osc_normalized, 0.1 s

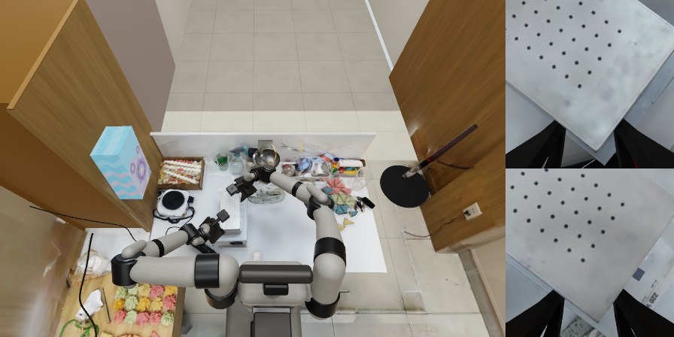R 432 131 141, -32 37 -87, 77 64 -2, 40. L 270 211 143, 32 -39 -87, -77 -64 0, 40. Camera -111 47 1346, 50 2 -86, 1 -100 -1

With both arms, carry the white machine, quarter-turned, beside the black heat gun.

[0.020, -0.014, -0.014, -0.007, -0.009, -0.017, 0.17, -0.017, 0.006, -0.027, -0.001, 0.012, 0.003, 0.17]
